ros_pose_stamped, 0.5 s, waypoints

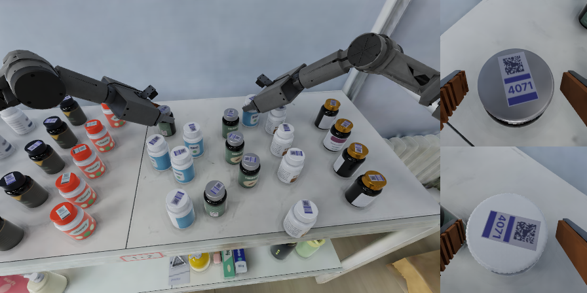R 685 -94 80, 44 55 -71, 78 -62 0, 66. L 643 164 74, 47 -53 -70, -75 -66 0, 66. Base. Head 0 49. Camera 185 1 453, 66 0 -75, 1 -100 0
right_pose: {position: {x: 0.6853, y: -0.0940, z: 0.0803}, orientation: {x: -0.832, y: -0.402, z: -0.344, w: 0.166}}
right_gripper: {position: 0.0657}
left_pose: {position: {x: 0.6430, y: 0.1641, z: 0.0740}, orientation: {x: 0.840, y: -0.381, z: 0.352, w: 0.158}}
left_gripper: {position: 0.0662}
base: {forward: 0.0000, left: 0.0000, turn_left: 0.000}
head: {pan: 0.000, tilt: 0.853}

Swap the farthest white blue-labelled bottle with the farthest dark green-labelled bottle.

right_pose: {position: {x: 0.6853, y: -0.0940, z: 0.0723}, orientation: {x: -0.830, y: -0.408, z: -0.344, w: 0.165}}
right_gripper: {position: 0.0365}
left_pose: {position: {x: 0.6430, y: 0.1641, z: 0.0680}, orientation: {x: 0.842, y: -0.382, z: 0.347, w: 0.157}}
left_gripper: {position: 0.0360}
head: {pan: 0.000, tilt: 0.847}
